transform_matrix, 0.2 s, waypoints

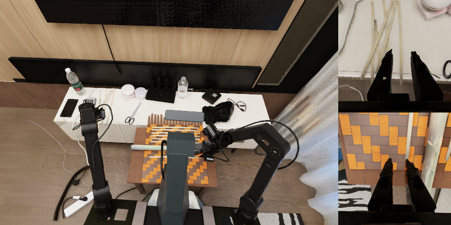R 220 -130 125, -1 38 -93, 100 4 0, 14. L 473 480 143, 86 5 -51, 5 -100 -1, 25. Camera -147 26 1049, 56 3 -83, 6 -100 1
right matrix: -0.038 0.999 -0.015 0.220 0.924 0.040 0.380 -0.130 0.380 0.001 -0.925 0.125; gripper: 0.014
left matrix: 0.513 0.051 0.857 0.473 0.022 -0.999 0.047 0.480 0.858 -0.005 -0.514 0.143; gripper: 0.025

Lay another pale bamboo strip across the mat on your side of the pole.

right matrix: -0.038 0.999 -0.013 0.220 0.924 0.040 0.380 -0.130 0.380 0.002 -0.925 0.125; gripper: 0.015
left matrix: 0.513 0.053 0.857 0.473 0.025 -0.999 0.047 0.480 0.858 -0.003 -0.514 0.143
